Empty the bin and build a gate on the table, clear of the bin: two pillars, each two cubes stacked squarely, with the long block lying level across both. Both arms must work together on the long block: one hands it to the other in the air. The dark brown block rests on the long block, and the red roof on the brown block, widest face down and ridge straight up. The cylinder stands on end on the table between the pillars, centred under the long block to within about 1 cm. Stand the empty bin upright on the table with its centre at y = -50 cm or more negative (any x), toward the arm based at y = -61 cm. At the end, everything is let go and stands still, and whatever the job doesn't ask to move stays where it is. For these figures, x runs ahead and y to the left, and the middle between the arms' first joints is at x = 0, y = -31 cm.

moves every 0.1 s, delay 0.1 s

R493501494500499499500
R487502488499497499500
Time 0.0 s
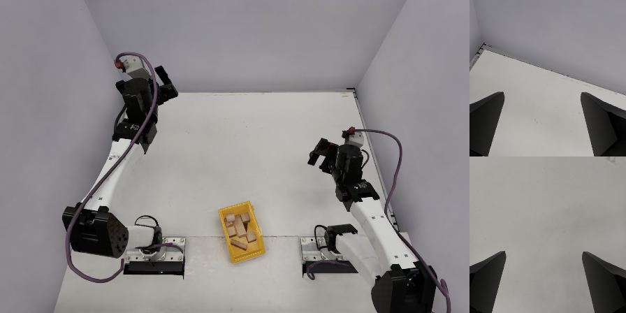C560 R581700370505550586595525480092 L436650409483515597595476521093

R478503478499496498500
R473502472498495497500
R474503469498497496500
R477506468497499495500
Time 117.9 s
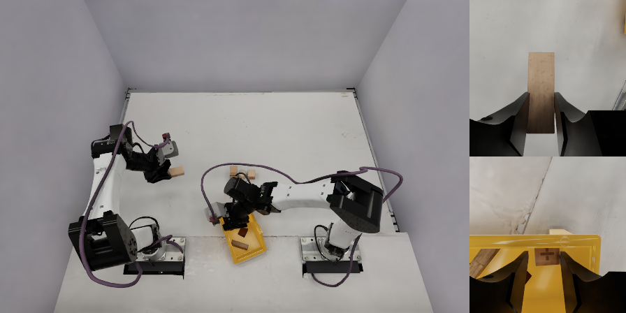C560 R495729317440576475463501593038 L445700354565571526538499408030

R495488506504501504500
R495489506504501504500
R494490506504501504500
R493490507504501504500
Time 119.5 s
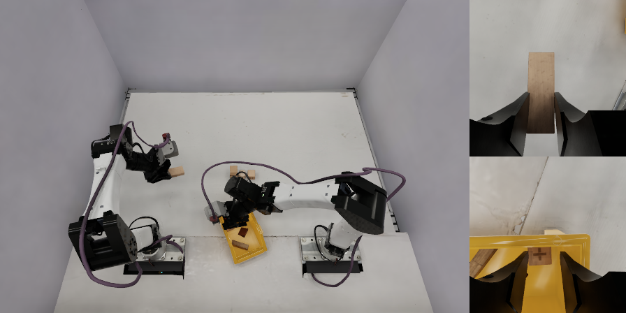C560 R494727318438575478464498593038 L445700354565571526538499408030

hold
R500500498501500499500
R501499496503501499500
R502498494506502498500
R503498492508503498500
R505498493508504498500
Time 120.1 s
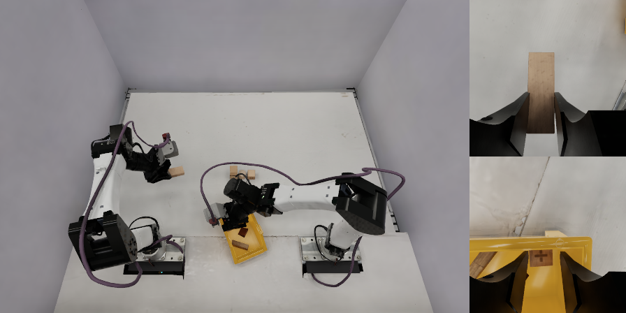C560 R494726317438576480464495593038 L445700354565571526538499408030

R507502496507505497500
R510506498505505496500
R512510499503505495500
R512510499501504495500
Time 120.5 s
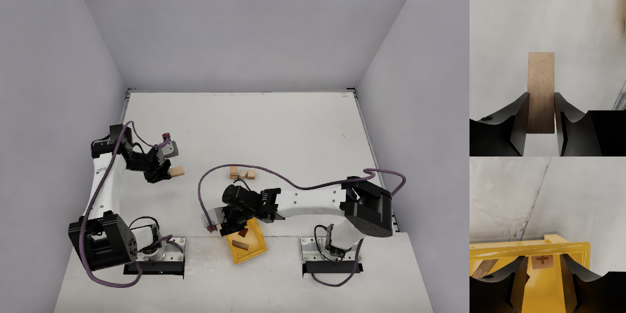C560 R493723315437577487465487593038 L445700354565571526538499408030

R512510498500503496500
R512510497500502496500
R512510497500501496500
R512511496499501496500
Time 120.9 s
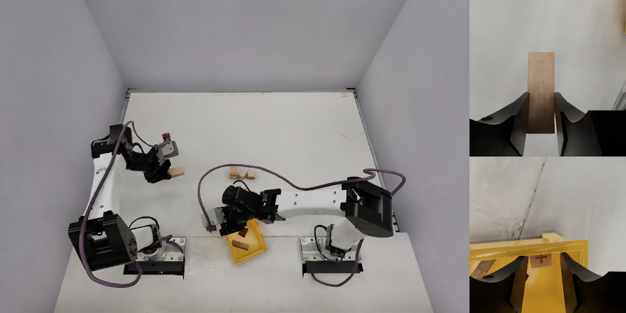C560 R493723316437577490467486593038 L445700354565571526538499408030

R510510497499501496500
R507506498
R503503499
R503502499
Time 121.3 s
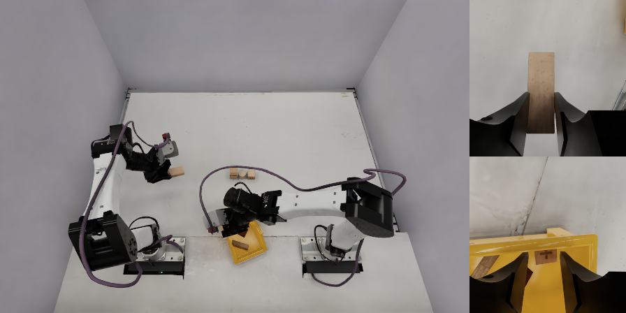C560 R495725315439579490468487594038 L445700354565571526538499408030

R502502499
R502501499
hold
hold
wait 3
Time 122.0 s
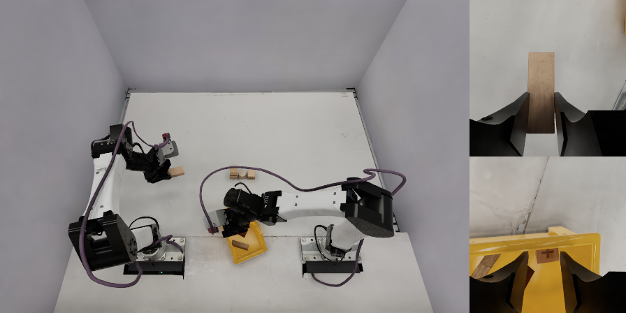C560 R495726315440579490468488594038 L445700354565571526538499408030

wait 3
R499500502
R499500504
R498502504
R498503505
R497505505
R497507505
R497511505
R497515506
R497519506
R497521505
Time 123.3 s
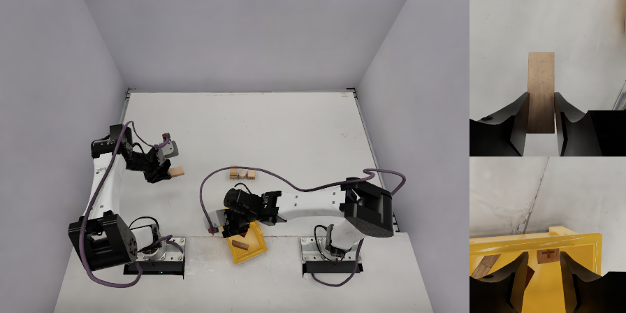C560 R496727315440580490468488594038 L445700354565571526538499408030

R496517506
R495513506
R495512506
R497513504
